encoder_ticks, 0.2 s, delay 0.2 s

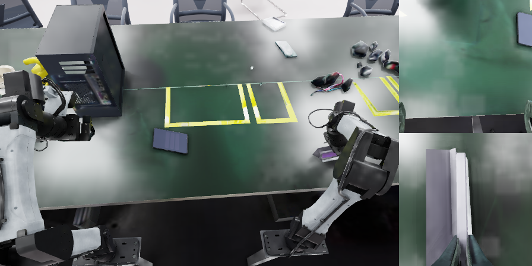R joints -28 106 70 -36 28 49, 313 -565 71, 3 -54 -84, -99 -14 6, 8. L joints 13 77 98 -84 5 12, 274 357 306, 46 1 -89, 0 -100 -1, 98. Camera -109 17 837, 56 -3 -83, -5 -100 0
1730,3251,2847,1636,2363,2601,8,2193,2923,3158,1094,2107,2181,98

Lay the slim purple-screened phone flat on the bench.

1820,3190,2914,1503,2412,2611,0,2193,2923,3158,1094,2107,2181,98
